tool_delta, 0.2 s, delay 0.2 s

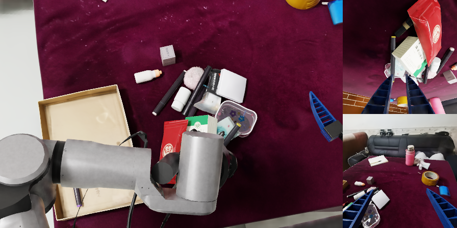R 327 755 249, -47 24 85, 88 3 47, 102. L 89 883 145, 16 94 30, -85 -2 53, 24. Camera 1010, 0 97 25, 100 0 0

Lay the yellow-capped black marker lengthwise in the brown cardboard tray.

L479476503501495509499
